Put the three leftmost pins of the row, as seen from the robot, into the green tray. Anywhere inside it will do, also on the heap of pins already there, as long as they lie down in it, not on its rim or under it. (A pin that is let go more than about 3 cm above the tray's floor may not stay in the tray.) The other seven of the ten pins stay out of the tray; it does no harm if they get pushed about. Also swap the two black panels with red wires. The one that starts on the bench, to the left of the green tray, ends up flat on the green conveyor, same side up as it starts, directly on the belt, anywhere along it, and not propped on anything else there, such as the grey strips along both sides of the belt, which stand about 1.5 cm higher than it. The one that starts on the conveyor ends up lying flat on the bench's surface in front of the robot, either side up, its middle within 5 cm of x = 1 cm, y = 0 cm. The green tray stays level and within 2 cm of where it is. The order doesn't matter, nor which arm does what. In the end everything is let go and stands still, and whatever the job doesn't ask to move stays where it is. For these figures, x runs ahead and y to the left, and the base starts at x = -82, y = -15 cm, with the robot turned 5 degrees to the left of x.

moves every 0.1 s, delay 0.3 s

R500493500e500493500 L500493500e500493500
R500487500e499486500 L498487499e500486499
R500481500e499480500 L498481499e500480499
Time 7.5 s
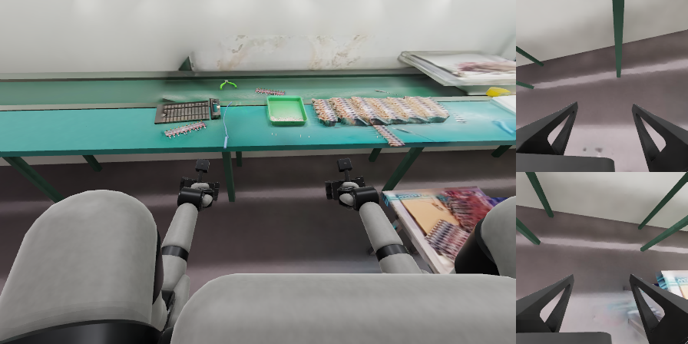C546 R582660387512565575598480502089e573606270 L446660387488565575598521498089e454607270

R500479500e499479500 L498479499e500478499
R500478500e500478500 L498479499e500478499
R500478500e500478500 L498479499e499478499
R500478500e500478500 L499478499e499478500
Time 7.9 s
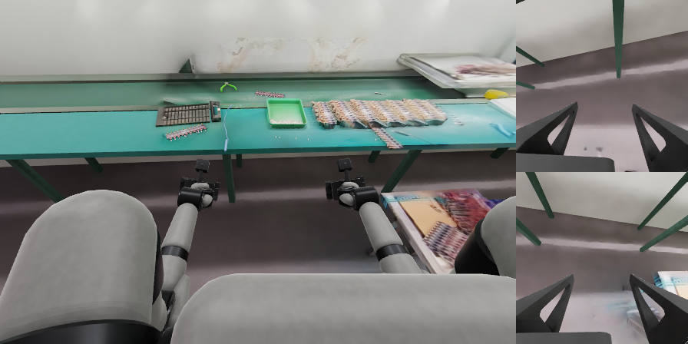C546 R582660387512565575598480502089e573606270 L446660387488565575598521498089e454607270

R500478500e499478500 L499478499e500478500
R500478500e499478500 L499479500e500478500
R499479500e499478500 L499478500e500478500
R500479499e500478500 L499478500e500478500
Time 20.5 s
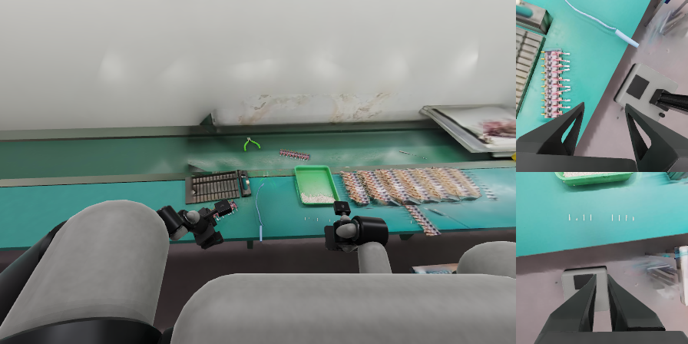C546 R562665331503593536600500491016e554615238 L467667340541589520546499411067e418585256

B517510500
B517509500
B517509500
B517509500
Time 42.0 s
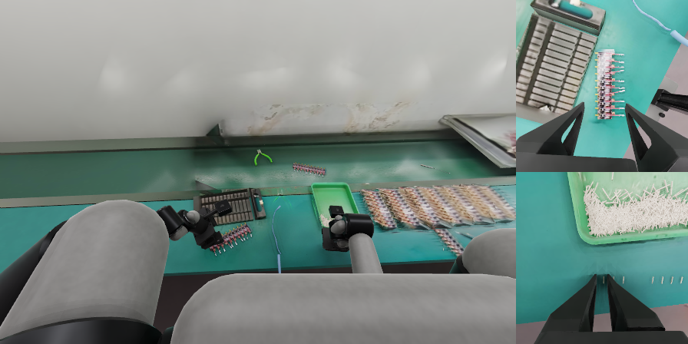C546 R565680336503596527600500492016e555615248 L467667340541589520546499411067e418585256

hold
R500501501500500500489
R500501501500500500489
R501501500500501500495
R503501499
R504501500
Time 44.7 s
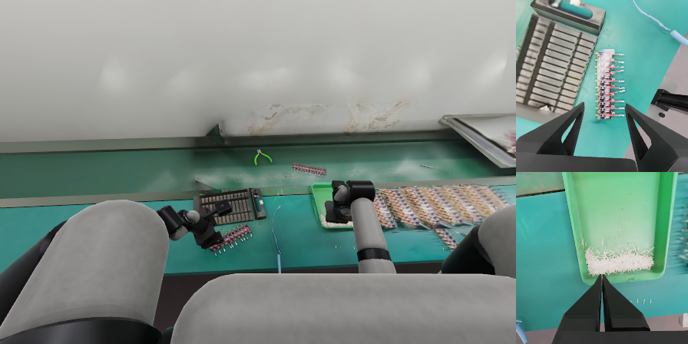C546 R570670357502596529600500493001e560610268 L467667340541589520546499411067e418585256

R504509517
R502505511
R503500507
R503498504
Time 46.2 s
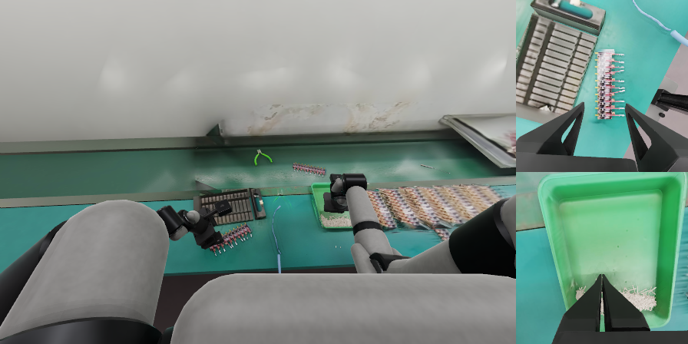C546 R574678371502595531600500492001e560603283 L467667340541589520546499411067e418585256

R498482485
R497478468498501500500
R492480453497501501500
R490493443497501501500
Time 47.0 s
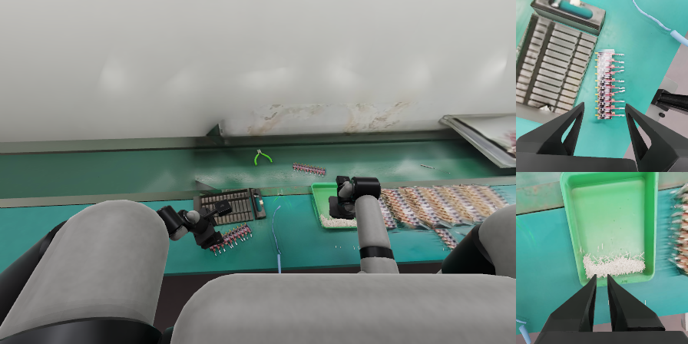C546 R571666355502595532599501490016e559611265 L467667340541589520546499411067e418585256

R495523478
R498516490
R498512493
R499506496
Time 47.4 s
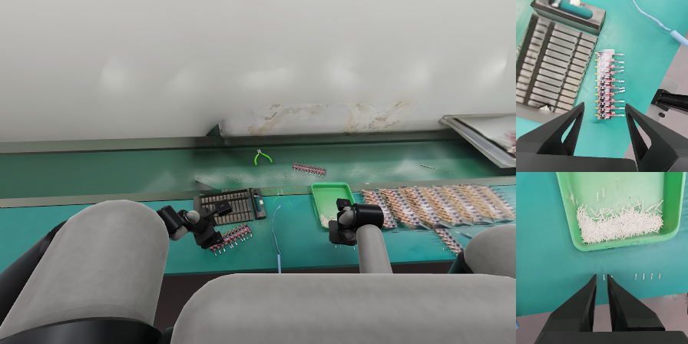C546 R569673338502596527599501488016e556615251 L467667340541589520546499411067e418585256

R499503498
hold
hold
hold
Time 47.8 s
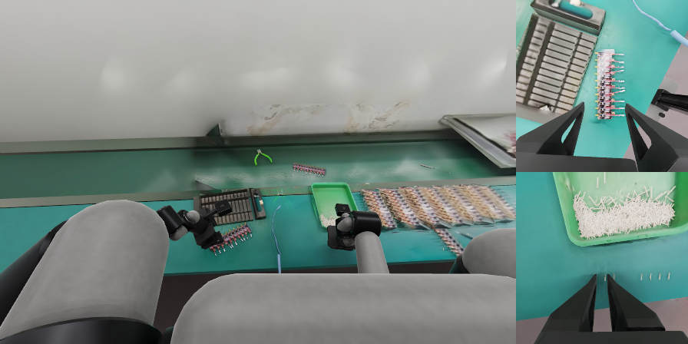C546 R568678336502596528599501488016e556615248 L467667340541589520546499411067e418585256

hold
hold
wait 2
R502502499
R504504499499501500500
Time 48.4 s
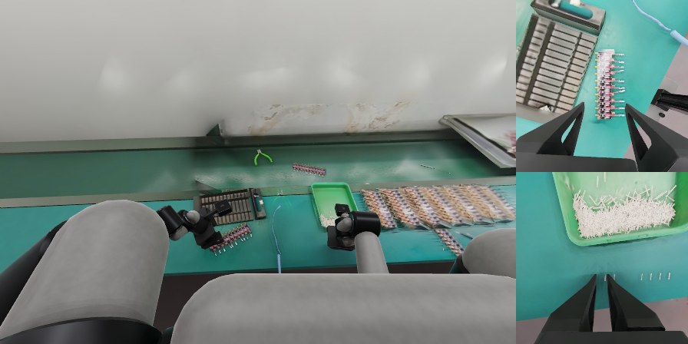C546 R568678336502596528599501488016e556615248 L467667340541589520546499411067e418585256

R503505499
R501504500
R501502501
R501502501
R501503501
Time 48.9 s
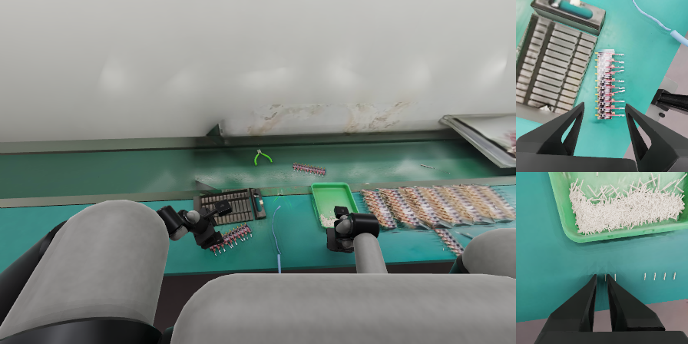C546 R568680335502597526599501488016e556615248 L467667340541589520546499411067e418585256

R501503501
R501503501
R501503501
R502503501
R502503501
R502503501
R502503501
R502503501
R502503501
R501503501501500500488
R502503501501500500488
R501503499500500501495
R502502498499500500505
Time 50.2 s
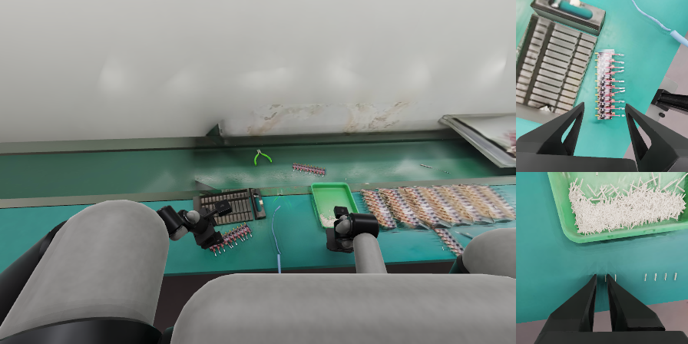C546 R568680335502596527599501488013e555615248 L467667340541589520546499411067e418585256

R502502498
R502502498
R501502498
R501502498
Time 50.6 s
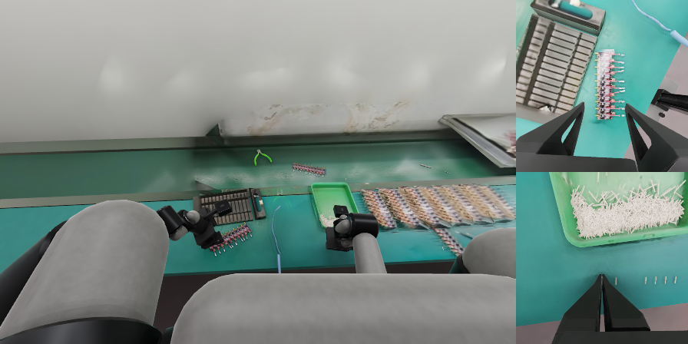C546 R568680336502596528599501489001e556615248 L467667340541589520546499411067e418585256

R501502498
R501502498
R501502498
R501502497
R501502497
R501502498
R500496499499500501496
R499491500
R502479506
R504469513501500500500
R508467532503500499500
R510472545503500500508
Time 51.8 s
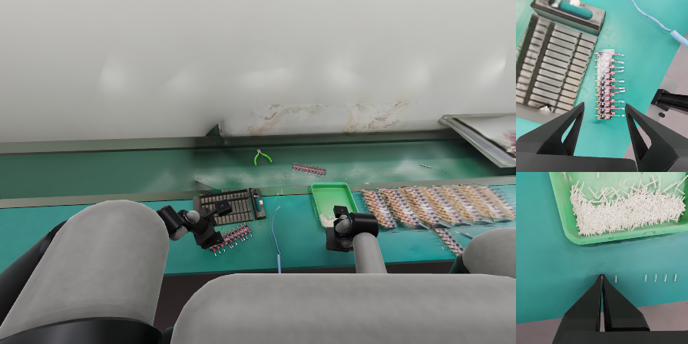C546 R568680335502596526599501489001e556615249 L467667340541589520546499411067e418585256

R512484553
R511492555502500501500
R508503551503500501500
R508509547503500501500
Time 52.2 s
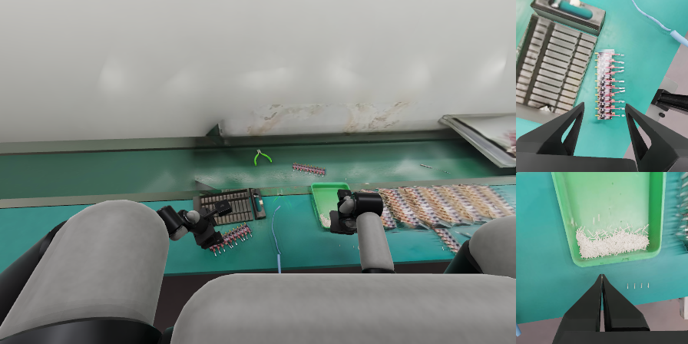C546 R572670347505596528599498489001e559613260 L467667340541589520546499411067e418585256

R506514534
R505515524502501500500
R503510517
R501506510e504492511
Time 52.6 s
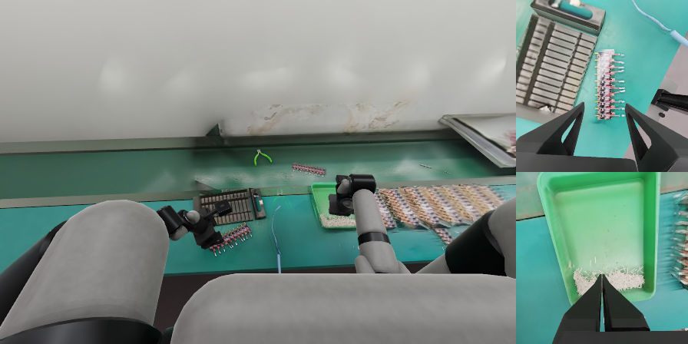C546 R576673365504595530599500489001e561606276 L467667340541589520546499411067e418585256

R502500506e505495506
R503497504
R503497501
R501498501
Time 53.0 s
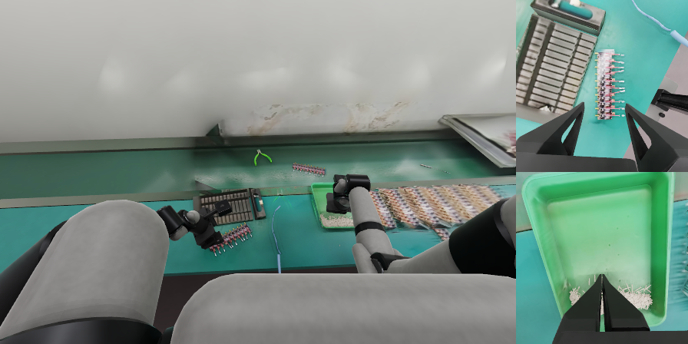C546 R576678371503595531599500488001e560603283 L467667340541589520546499411067e418585256

R501498501
R501498501
R501498501
R501498501
R501498501
hold
R501498500500500500540 L501503499500499502500
R500497500500500500540 L502507499499499503500
R500490500500500500540 L503513499498500504500
R500483500500500500535 L502516501497500506500
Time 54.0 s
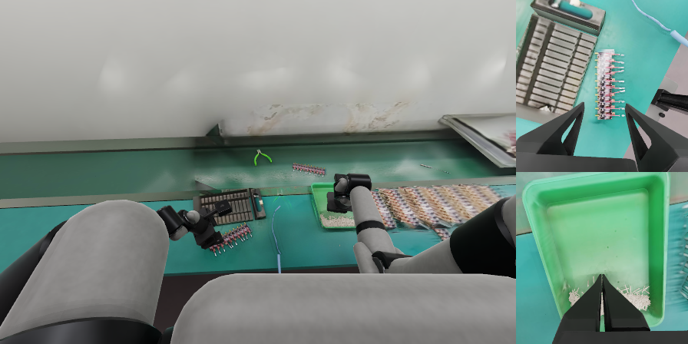C546 R577678371503595531599501487007e561602283 L467667340541589520546499411067e418585257

R497475500500495501523 L500512501498500505500
R493471500500490502509 L502506503499500503500
R490481501501484502500 L500502502
R489493502502479501500
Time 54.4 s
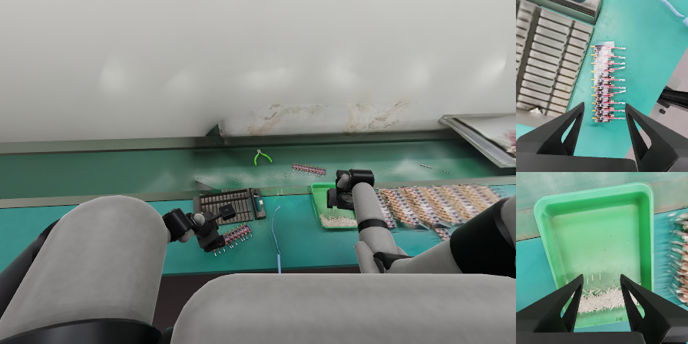C546 R578672372504595532599500488062e563602283 L468672339536592517546499411067e420587258

R486500502502477502500
R489499504502477501500
R489496507503477501500
R488496508503477502500
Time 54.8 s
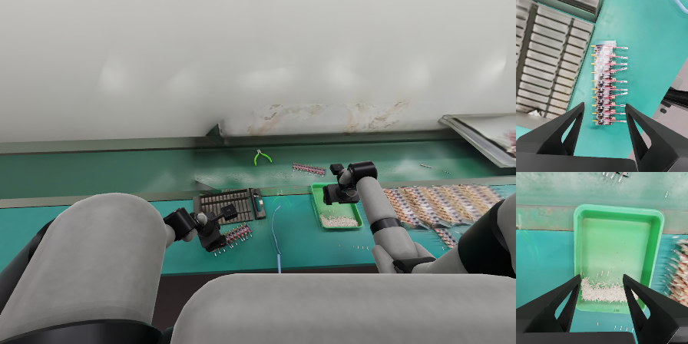C546 R573666373496594533600502509067e571601280 L468673339534593517546500411067e421588259

R489499504502478501500
R489499503502478501500
R488498506502477501500
R490498506502477500500
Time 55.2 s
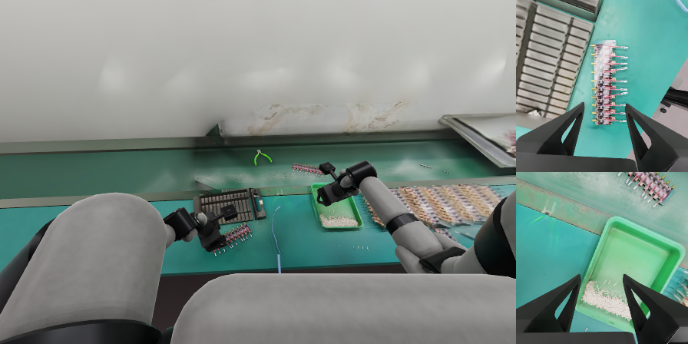C546 R565666375480592533589503545067e583594281 L468673339533593517546500411067e421588260

R489497506503477500500
R488497506503477501500
R488499506502477501500
R487499506502477501500
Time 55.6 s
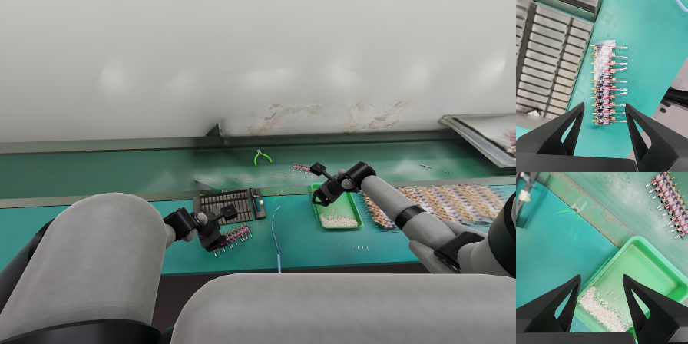C546 R560666377469591528572504569067e587588284 L469673339533593517546499411067e421588260

R487498505502479501500
R482497505502481501500
R488499504501487501500
R492500502501492501500
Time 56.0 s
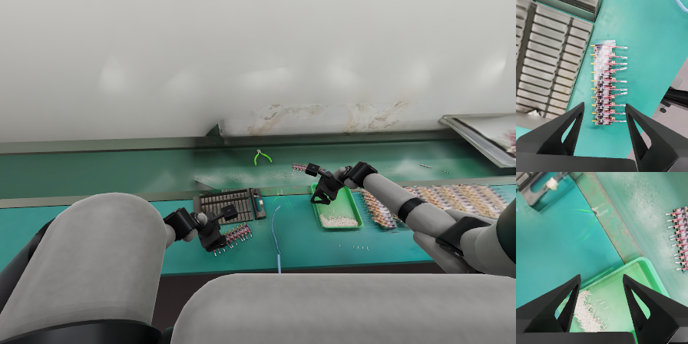C546 R556666379461590519547501588067e588584289 L469673339533593517546499411067e421588260

R496500500500496500500
R498500499
hold
hold
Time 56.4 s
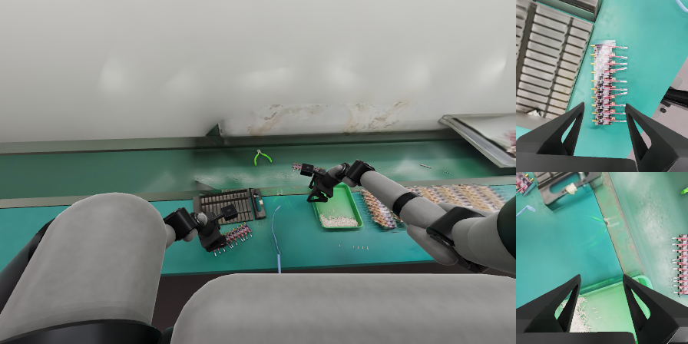C546 R551665380456589513528500596067e585582292 L469673339533593517546499411067e421588260

hold
L500503501
L501505502
L501505501
L501505501
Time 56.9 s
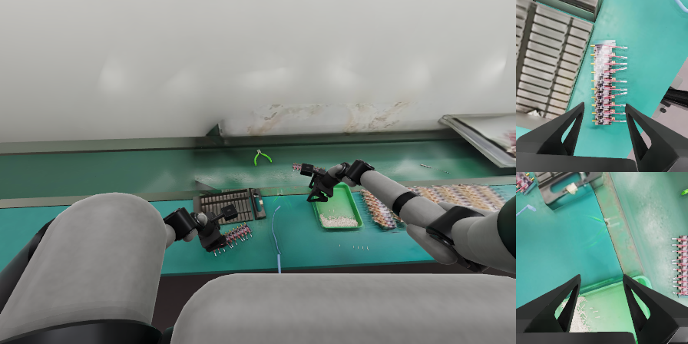C546 R551665380456589513527500596067e584582293 L469674339533593517546499411067e421588260

L501506502
L501505501
L502504501501501499500
L501505502
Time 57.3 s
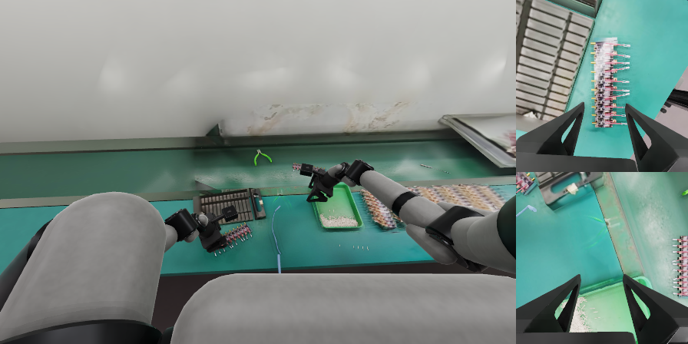C546 R551665380456589512527500596067e584582293 L468675339533593517547499412067e422589260

L500505501
L501505500
L502506501
L501506500
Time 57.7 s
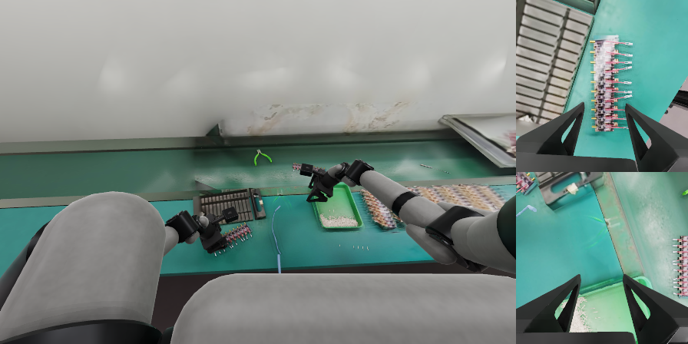C546 R551665380456589512527500596067e584582293 L469678340533593517546499411067e424590260

L501502501
hold
hold
hold
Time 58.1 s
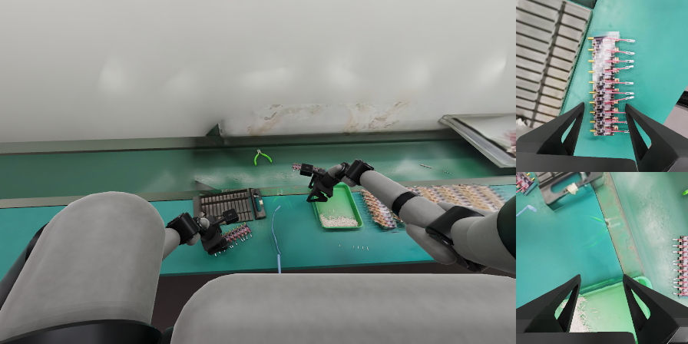C546 R551665380456589512527500596067e584582293 L469680340533593516546499411067e425591260

hold
L500500501500500500460
L499499501500500500460
L500499500500500500460
L500500499500500499460
L500500499500500499460
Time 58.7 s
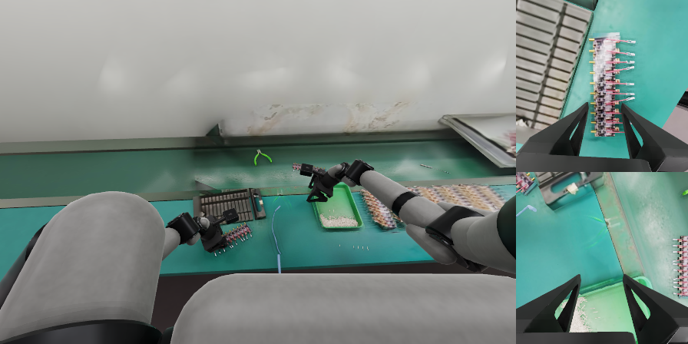C546 R551665380456589512527500596067e584582293 L469680340533593517546499411048e425591261

L500500498500500500460
L500495498
L499489499
L497476504501497499490
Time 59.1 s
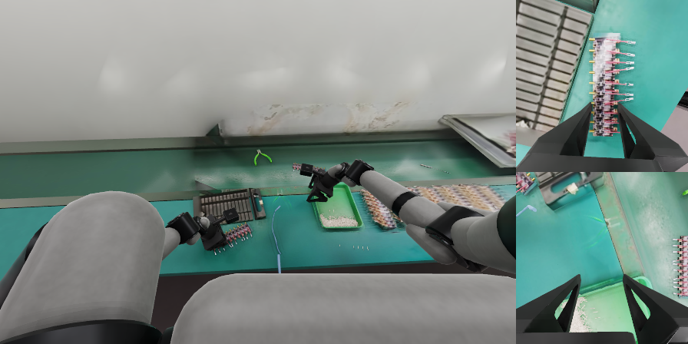C546 R551665380456589512527500596067e584582293 L469680340534592517546500411042e424591261

L495467508501493497490
L487464524502490496490
L481468535503489496490
L478478537502489496490
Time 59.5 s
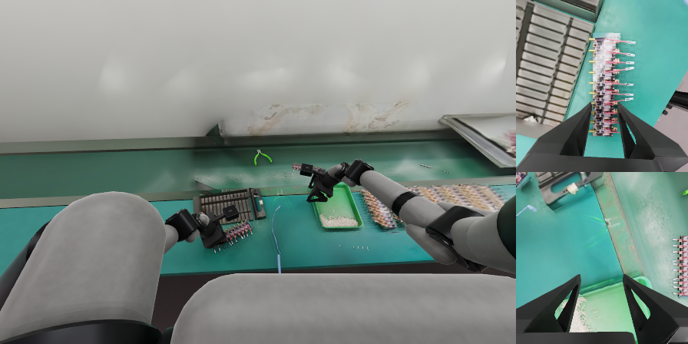C546 R551665380456589512527500596067e584582293 L469674341535592518547499412042e423589260

L480483538502490496490
L487491524501493496490
L494494516501496497490
L499497506
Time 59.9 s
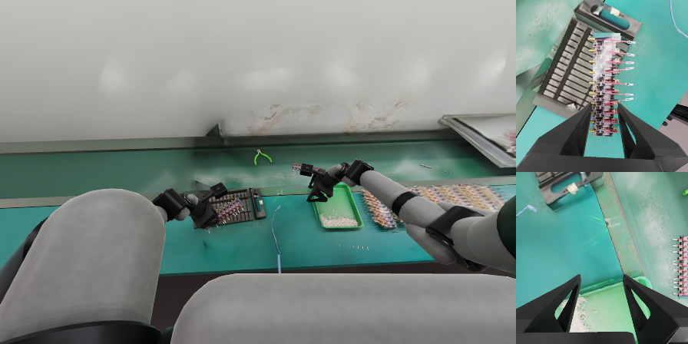C546 R551665380456589512527500596067e584582293 L462663353535590526558501419042e422588262

L501497503
L501497501
L501497501
L501497501
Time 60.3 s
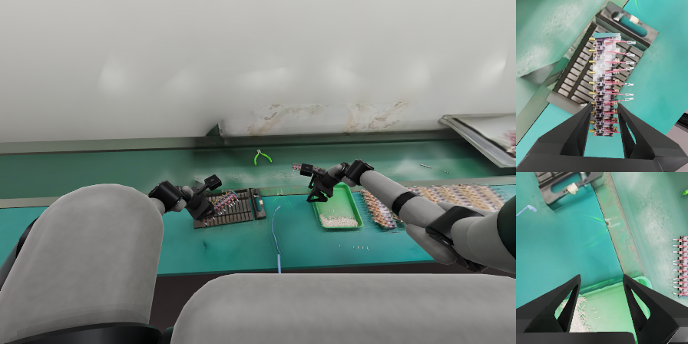C546 R551665380456589512527500596067e584582293 L458662360535589529564500423042e423588265

L502497501
L501498501
hold
L501498500
L501498501
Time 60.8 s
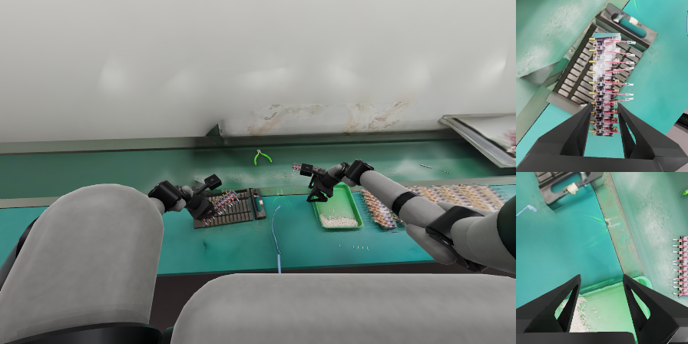C546 R551665380456589512527500596067e584582293 L458662360536588530564500423042e423588266

hold
B506498500
B510496500
B515494500
B517493500
B518492500
B518492500
B518492500
B518492500
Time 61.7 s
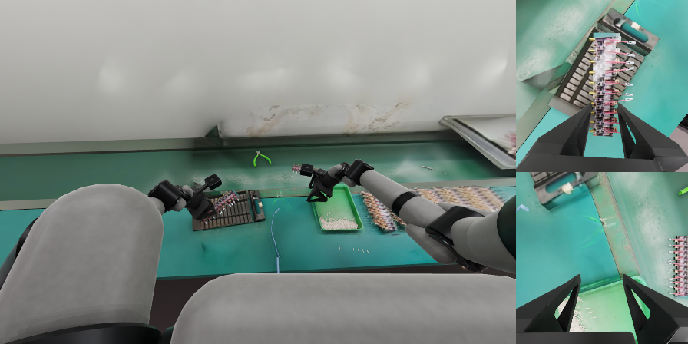C546 R551665380456589512527500596067e584582293 L459661360536588530564500423042e423588266

B517492500
B517491500
B517491500
B518491500
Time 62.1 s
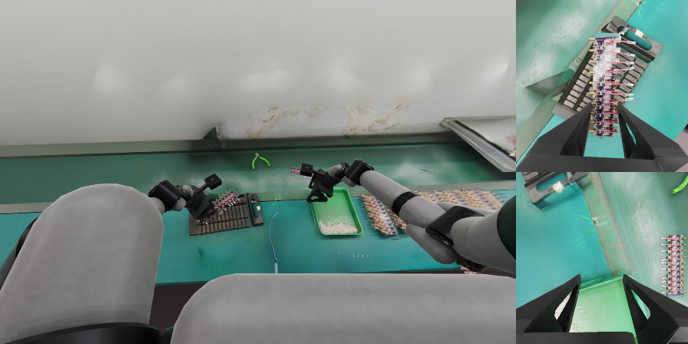C546 R551665380456589512527500596067e584582293 L459661360536588530564500423042e423588266

B518492500
B518492500
B518492500
B517492500
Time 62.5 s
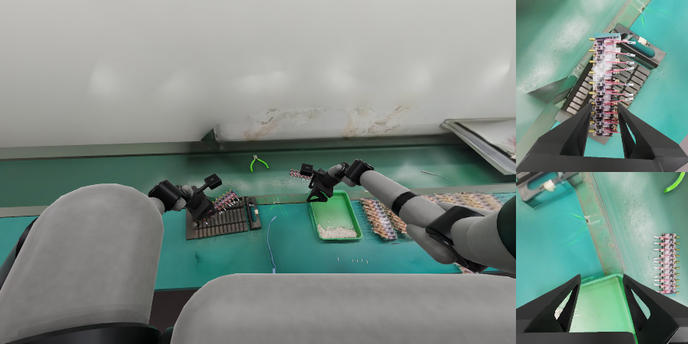C546 R551665380456589512527500596067e584582293 L459661360536588530564500423042e423588266

B517491500
B517491500
B518491500
B518492500
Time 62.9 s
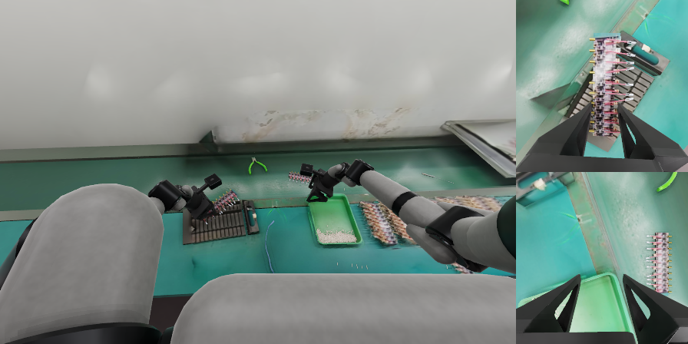C546 R551665380456589512527500596067e584582293 L459661360536588530564500423042e423588266

B518492500
B518492500
B518492500
B518492500
